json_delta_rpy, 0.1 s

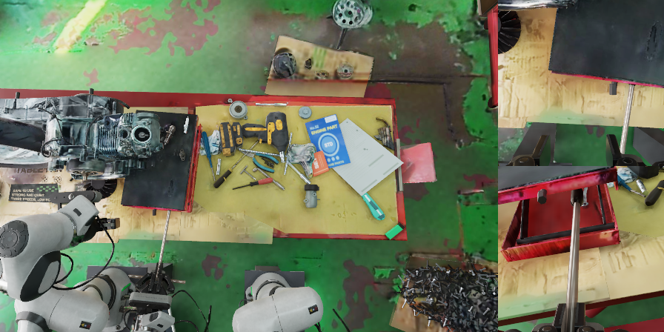R 93 94 123, 82 2 -57, -11 -98 -18, 11. L 240 201 329, 11 -11 -99, 8 -99 12, 48. Camera 238 -216 1332, 18 1 -98, 3 -100 0

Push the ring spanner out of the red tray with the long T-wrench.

{"right": {"position": {"x": 4.6, "y": 0.3, "z": -0.6}, "rotation": {"roll": 0.2, "pitch": 0.5, "yaw": -0.4}, "grip": 0.00}, "left": {"position": {"x": 3.7, "y": 9.2, "z": 5.2}, "rotation": {"roll": -0.4, "pitch": -0.7, "yaw": -0.3}}}
